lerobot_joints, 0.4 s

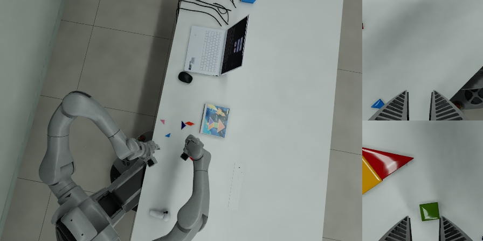R joints 33 -16 -129 -73 -16 40 40, 554 -42 45, 13 5 -99, -21 98 2, 38. L joints -46 39 126 -141 -80 57 3, 350 70 84, 17 -13 -98, -97 16 -19, 30. Camera 456 -37 1477, 9 10 -99, 76 -65 0
{"right_j1.pos": 33.3, "right_j2.pos": -15.5, "right_j3.pos": -129.2, "right_j4.pos": -73.2, "right_j5.pos": -16.4, "right_j6.pos": 40.2, "right_j7.pos": 40.1, "right_grip.pos": 32, "left_j1.pos": -46.1, "left_j2.pos": 39.1, "left_j3.pos": 125.6, "left_j4.pos": -141.1, "left_j5.pos": -80.2, "left_j6.pos": 56.7, "left_j7.pos": 3.2, "left_grip.pos": 25}

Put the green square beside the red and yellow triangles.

{"right_j1.pos": 31.1, "right_j2.pos": -12.7, "right_j3.pos": -128.9, "right_j4.pos": -70.2, "right_j5.pos": -25.1, "right_j6.pos": 44.2, "right_j7.pos": 34.0, "right_grip.pos": 32, "left_j1.pos": -46.1, "left_j2.pos": 39.1, "left_j3.pos": 125.6, "left_j4.pos": -141.1, "left_j5.pos": -80.2, "left_j6.pos": 56.7, "left_j7.pos": 3.2, "left_grip.pos": 26}
